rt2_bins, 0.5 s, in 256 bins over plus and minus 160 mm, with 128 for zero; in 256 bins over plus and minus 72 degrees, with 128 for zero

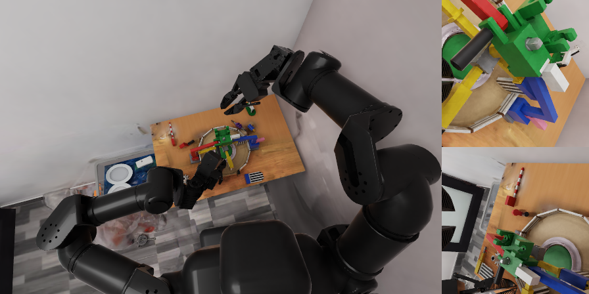R 489 -9 303, -8 64 -77, -93 -33 -18, 14. L 361 29 109, 52 -49 -70, -69 -73 0, 2. Camera 163 52 908, 31 -4 -95, -15 -99 -1

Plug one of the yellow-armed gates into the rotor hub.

0 128 128 128 128 128 128 214 127 112 128 129 128 141 252
